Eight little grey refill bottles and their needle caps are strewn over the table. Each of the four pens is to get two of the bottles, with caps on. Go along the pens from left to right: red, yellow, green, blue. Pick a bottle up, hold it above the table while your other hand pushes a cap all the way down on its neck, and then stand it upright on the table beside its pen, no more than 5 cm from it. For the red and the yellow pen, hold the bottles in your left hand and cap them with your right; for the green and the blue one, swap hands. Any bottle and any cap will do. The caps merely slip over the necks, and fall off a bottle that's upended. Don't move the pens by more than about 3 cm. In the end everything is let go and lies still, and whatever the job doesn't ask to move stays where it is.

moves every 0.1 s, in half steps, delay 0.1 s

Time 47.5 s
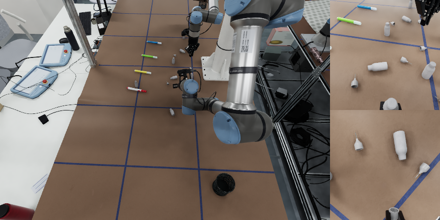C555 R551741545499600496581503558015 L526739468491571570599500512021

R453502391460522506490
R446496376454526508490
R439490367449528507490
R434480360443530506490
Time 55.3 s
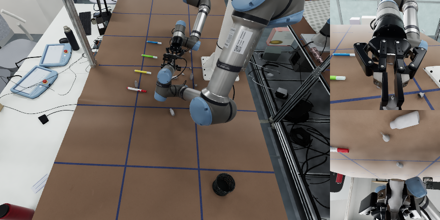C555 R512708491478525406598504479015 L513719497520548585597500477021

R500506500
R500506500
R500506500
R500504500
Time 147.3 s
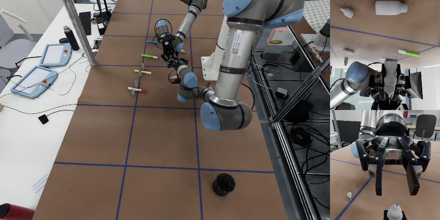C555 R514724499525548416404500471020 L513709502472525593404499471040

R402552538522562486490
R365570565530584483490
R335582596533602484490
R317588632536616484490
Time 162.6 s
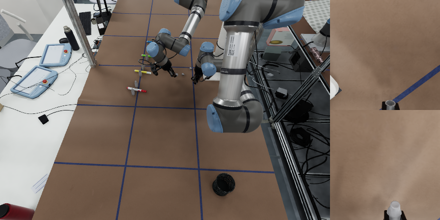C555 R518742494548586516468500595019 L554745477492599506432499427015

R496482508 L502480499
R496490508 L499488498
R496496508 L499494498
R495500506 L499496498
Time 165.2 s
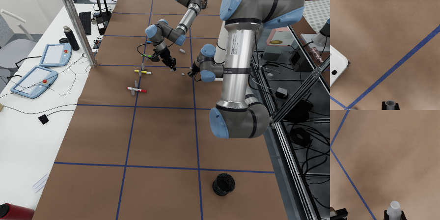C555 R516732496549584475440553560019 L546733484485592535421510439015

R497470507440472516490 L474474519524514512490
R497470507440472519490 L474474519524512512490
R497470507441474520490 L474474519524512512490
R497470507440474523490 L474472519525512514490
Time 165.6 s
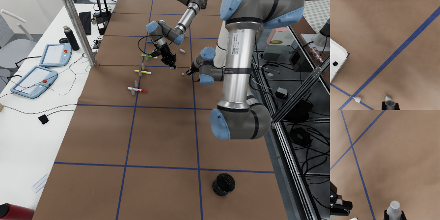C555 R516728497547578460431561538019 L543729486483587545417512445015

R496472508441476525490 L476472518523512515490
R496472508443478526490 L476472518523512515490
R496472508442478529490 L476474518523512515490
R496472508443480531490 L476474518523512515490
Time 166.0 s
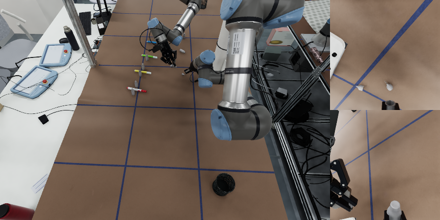C555 R515724498545571446422560515019 L541726488480581555414513451015

R496472508445480533490 L476474518523510515490
R494472509446482534490 L476474518523510515490
R494472509445484537490 L474472519523510515490
R494472509445484537490 L474472519523510515490
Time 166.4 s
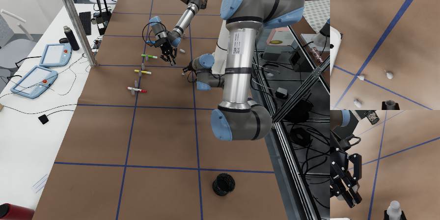C555 R515721498541563434414550495019 L538723491478574563411512456015

R494472509446486539490 L475472520523510515490
R496472508448488540490 L475472520524510517490
R496472508449490542490 L475472520524510517490
R497472507447492543490 L475472520523510518490
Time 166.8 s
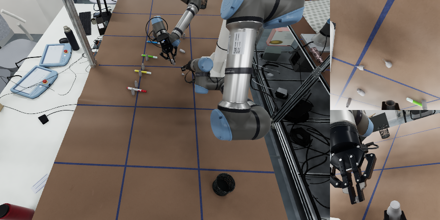C555 R514717499536553423408533480019 L535719493477566571409510461015

R499474506448492545490 L475472520523508518490
R499474506448494545490 L475470520523508518490
R499480506463496534490 L475470520523508518490
R501486504475498523490 L475470520523508518490
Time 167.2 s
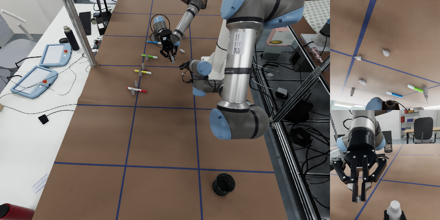C555 R513714500530541414405510472019 L532716495475557578406507465015

R501492502487498512490 L475472520523508518490
R503498500493500507490 L475472520523508518490
L475472520523508518490
L474470519523506518490
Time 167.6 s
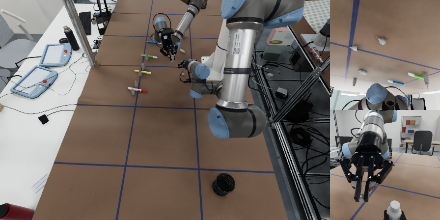C555 R513713501527536411404501471019 L529712497474547584405503469015

L475470520523506518490
L477470519523506518490
L475472520524506520490
L476472518523506518490
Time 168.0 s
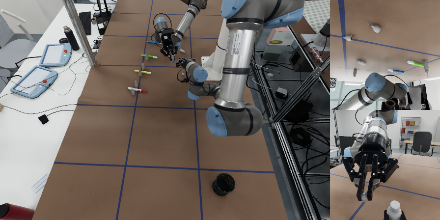C555 R513713501527536411404499471019 L526709500473537589404498472015

L481478514518504514490
L482480513517504513490
L482480513517504513490
L485482513515502511490
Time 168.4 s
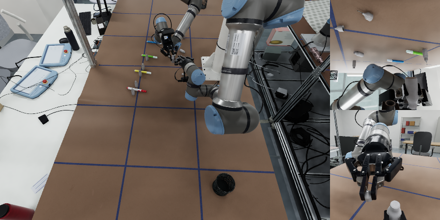C555 R513713501527536411404499471019 L524706502473528592404494473015

L485482513515502511490
L487482512514502512490
L485484511513502511490
L487486509513502511490
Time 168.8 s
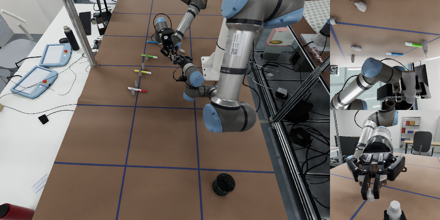C555 R514713501527536411404500471019 L522704503473521594404491474015

L487486509511502509490
L489488508510502507490
L490488507509502509490
L490490507507500507490
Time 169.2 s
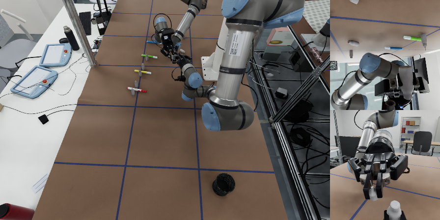C555 R514713501527536411404500471019 L520702504473515595404489474015

L493490507507500507490
L493492507506500505490
L494494505506500505490
L494494505505500504490
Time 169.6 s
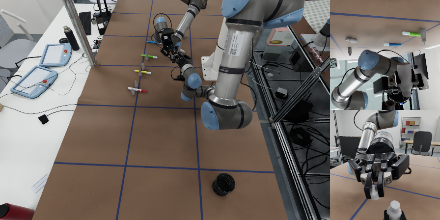C555 R513713501527536411404500471019 L520701505473511596404487474015

L494494505505500504490
L494494505505500504490
L494494505505500504490
L494494505505500504490
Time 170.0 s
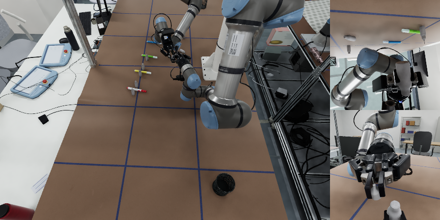C555 R513713501527536411404500471019 L519700505473509596404486474015

L494494505505500504490
L494494505505500504490
L494494505505500504490
L494494505505500504490
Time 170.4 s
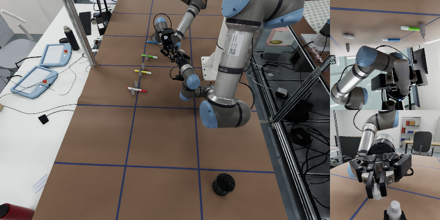C555 R513713501527536411404500471019 L518700506473507596405485474015

L494494505504500505490
L495496504
L497496502
hold
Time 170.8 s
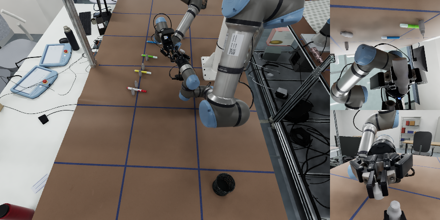C555 R513713501527536411404500471019 L518699506473505596405484474015

hold
hold
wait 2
L497506500498502511490
L496512498495504521490
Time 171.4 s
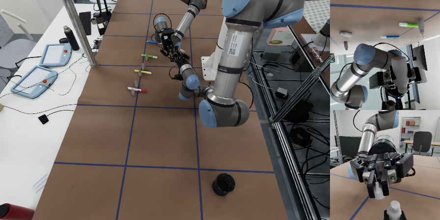C555 R513713501527536411404500471019 L518699506473504596405483474015

L493518497492506530490
L493520497490508537490
L493518497491508531490
L492514496491506531490
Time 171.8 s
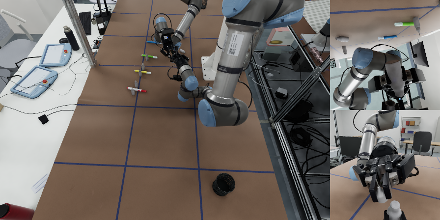C555 R513713501527536411404500471019 L517700506474504597407472476015

L489512495491506531490
L492508496493504525490
L489506495494504516490
L489504495497502510490
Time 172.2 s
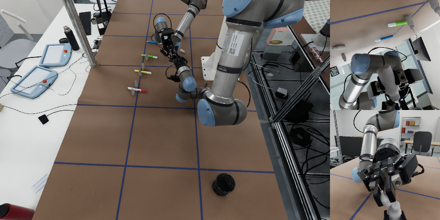C555 R513713501527536411404500471019 L516702506476504597411460480015

L490504497
L490504497
L490504497
L493502497
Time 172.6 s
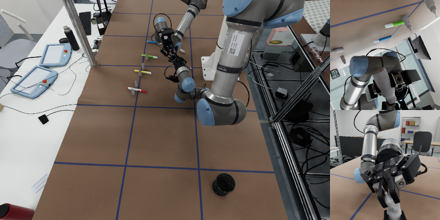C555 R513713501527536411404500471019 L514702505476504597412457481015

L493502497
L493502497
L495502496
L495504496
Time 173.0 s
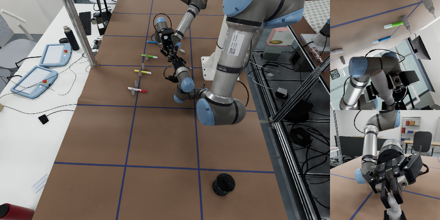C555 R513713501527536411404500471019 L513702505476504597412457481015

L495504496
L495506496500500497490
L494508495501500492490
L492508496506496478490
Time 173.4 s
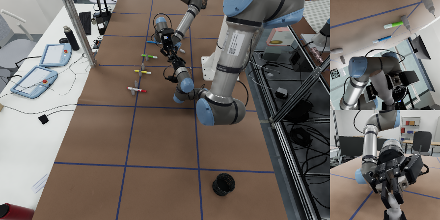C555 R513713501527536411404500471019 L513703505477504597412457481015

L491510494509494464490
L492508496508494467490
L494510495510492459490
L494510495512490455490
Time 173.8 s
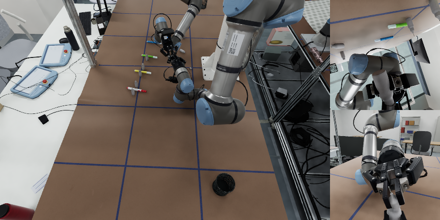C555 R513713501527536411404500471019 L512703505476503597408468478015

L495510496513490449490
L496512495515488445490
L499512496512490455490
L502512496510492463490
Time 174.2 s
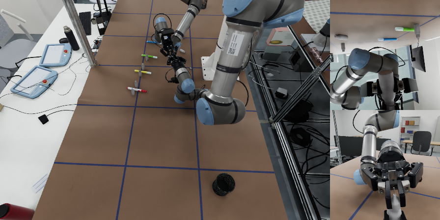C555 R513713501527536411404500471019 L512703504473503596404488473015

L502510496505496476490
L503508498504498485490
L503506498501500492490
L503506498
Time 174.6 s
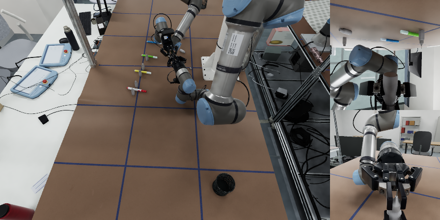C555 R513713501527536411404500471019 L512704504471503596404500471015

L502504499
L502504499
L502504499
L502504499
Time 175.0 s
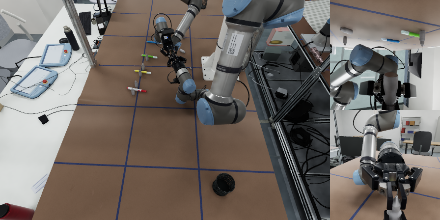C555 R513713501527536411404500471019 L512704504471503596404502471015

L502504499
L502504499
L502504499
L502504499
L502504499
L502504499
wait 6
L502502499
L502504499
L502506499
L502506499
L500504500
L500504500500500500525
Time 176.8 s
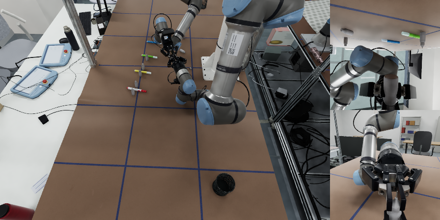C555 R514713501527536411404500471019 L512705504471503596404502471015

L500502500500500500525
L500502500498500501525
L500500500498500501525
L502490496500500500517
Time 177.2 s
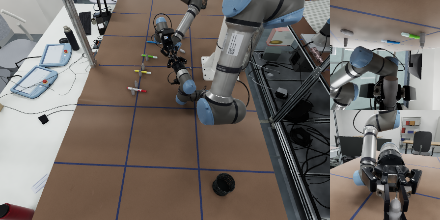C555 R514713501527536411404500471019 L512706504471503596404502471030

L503484493
L503480490
L505478489
L503478490
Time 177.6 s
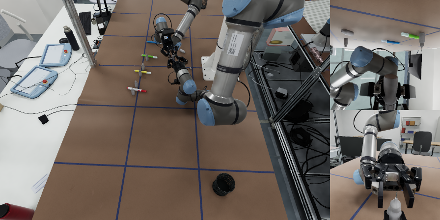C555 R514713501527536411404500471019 L513705503471504596404502471040

L503476490
L501478492
L500478493
L499480496
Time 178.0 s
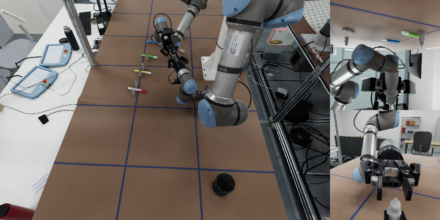C555 R513713501527536411404500471019 L513703501471504596404502471040

L499480496
L499480496
L499482498
L499482498
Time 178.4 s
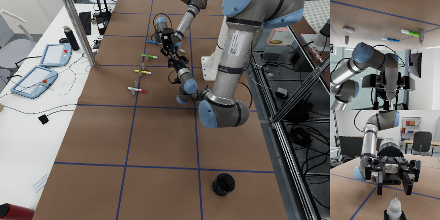C555 R513713501527536411404500471019 L513701501471504596404502471040

L499486498
R500498500503504498490 L497488500
R500496500506510498490 L498490501
R497496500508516497490 L498492501
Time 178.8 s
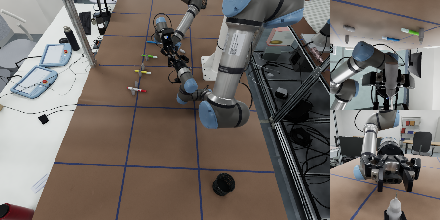C555 R513712501527536411404500471019 L513700500471504596404502471040

R500496500510520497490 L498494501
R502496499510522497490 L498494501
R502496499509516499490 L498494501
R502496499509516499490 L498496501
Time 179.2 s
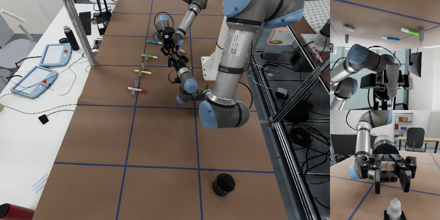C555 R513712501520539410402502479019 L513699500471503596404502471040

R500496500507518500490
R500496500509520499490
R500496500509522499490
R501496502509522499490
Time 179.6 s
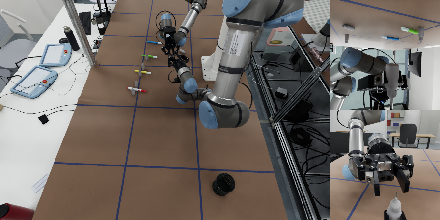C555 R513711501513542410401503487019 L513699500471503596404502471040

R503496500506516498490
R503498500504510499490
R503500500502506499490
hold
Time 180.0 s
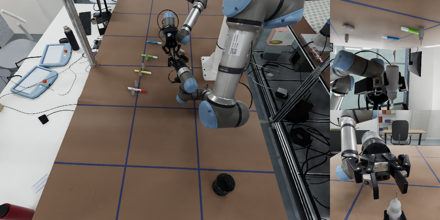C555 R512710501507545411400503494019 L513699501471503596404502471040

hold
hold
hold
R497504500502502499490
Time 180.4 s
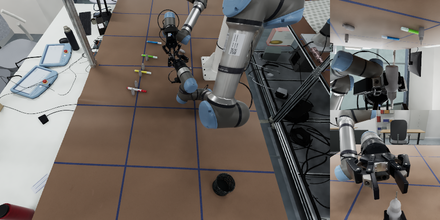C555 R513710501506545411400504495019 L513699501471503596404502471040

R484514504503510498490
R463530514508524494490
R439548529510538490490
R417568545513554488490
R396584568515570487490
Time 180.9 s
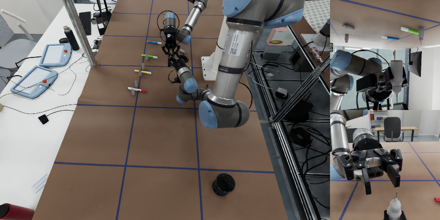C555 R509714502499547412400506504019 L513699501471503596404502471040

R381598591517582486490
R369606616516592488490
R364608643516598491490
R365602666515602497490
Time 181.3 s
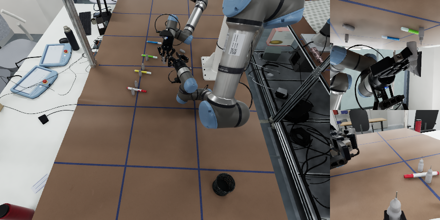C555 R495725512475554420407511536019 L513699501471503596404502471040

R371592684513602501490
R382578698512598506490
R396562701509594513490
R410546697507586517490
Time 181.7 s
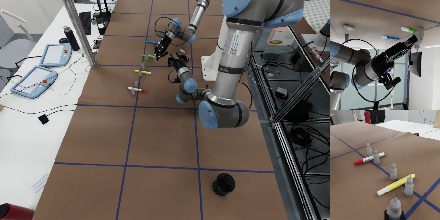C555 R479737533445559441431508572019 L513699501471503596404502471040

R427530686507576520490
R443518664505564521490
R458508636504550519490
R471502600503536515490
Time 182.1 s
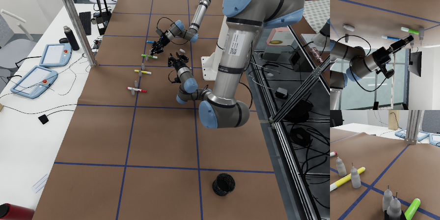C555 R470742555425555464458501591019 L513699501471503596404502471040

R482498564503522510490
R490498537502512506490
R496498518500506503490
R497500507
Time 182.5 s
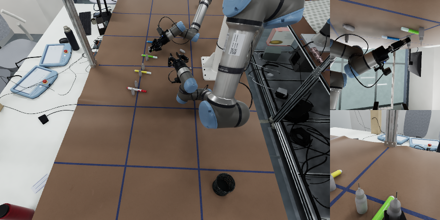C555 R467742565418551474469498595019 L513699501471503596404502471040

hold
hold
hold
R497506500 L505506504491502504500
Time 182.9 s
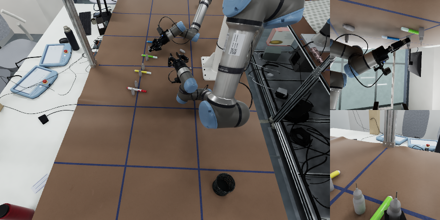C555 R467742565418551475470499595019 L513699501471503596404502471040

R497510500 L513514508481504508500
R499514498 L518522512475508513500
R499518498 L522526514469510515500
R500520500 L522528514466512517500
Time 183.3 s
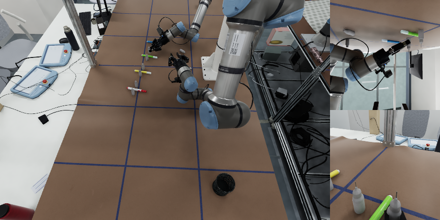C555 R467743566418551475470499595019 L514700501472508596404497473040

R502522499 L522528514466512517500
R500520500 L522528514464514518500
R500520500 L522530514464514516500
R500516500 L522530514464516516500
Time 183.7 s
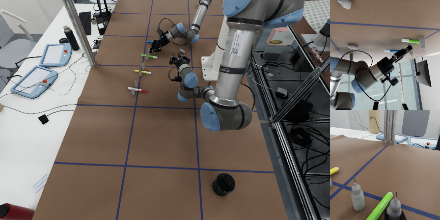C555 R467745566418551475470499595019 L517704503476520595403487479040

R500512497 L524530512464516516500
R500508497 L524530512466516517500
R500506497 L524530512466518517500
L522530514466518517500
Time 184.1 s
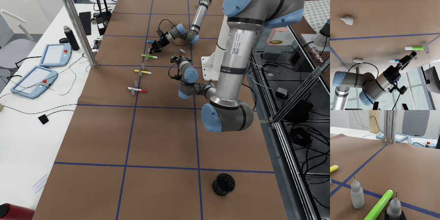C555 R467747566418551475470499595019 L520708505481533593403478488040

L522528514467520516500
R502502499502500499514 L522528514466520515500
R503502500502500499514 L522528514466522515500
R501502502502500499514 L524528512468522513500
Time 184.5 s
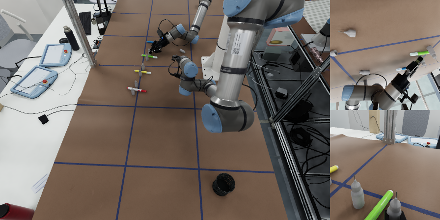C555 R467747565418551475470499595019 L523711507485545588404470499040

R501502502502500499515 L524528512468524513500
R501496502500500500514 L523528515469524515500
R500488500 L523528515469524515500
R500480500 L523528515471524514500
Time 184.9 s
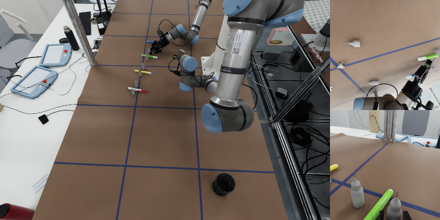C555 R467747565418551475470498595033 L526715508491556582407466513040

R500476500 L523528515469526512500
R498472501 L523528515471526511500
R498470501 L526528516471528511500
R497470502 L523526515471528511500
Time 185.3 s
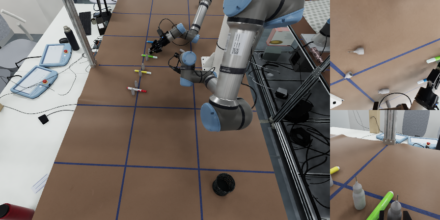C555 R467745565418551475470499595034 L529719510496566575411463527040

R497470502 L523526515471528511500
R497470502500500500513 L523526515470528509500
R497468502500500500513 L523526515471530508500
R497468502500500500513 L526526516471530508500
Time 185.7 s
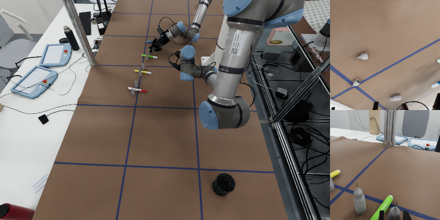C555 R467742565418551475470499595034 L532722512501574567417464542040

R498468501500500500513 L526528516473532507500
R498468501500500500507 L526526516473532507500
R498470501 L526526516475532506500
R502470506502498499500 L526526516474532504500
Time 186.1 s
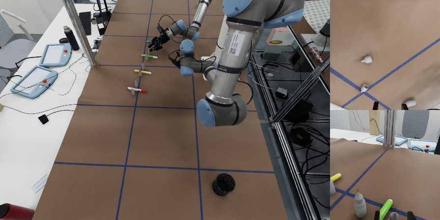C555 R467738565418551475470499595047 L535726513506582557424467556040

R507470510502496499500 L526526516474532504500
R514474517503494498500 L526526516474532504500
R520478520503492498500 L526526516475534503500
R524482522503492498500 L526526516475534503500
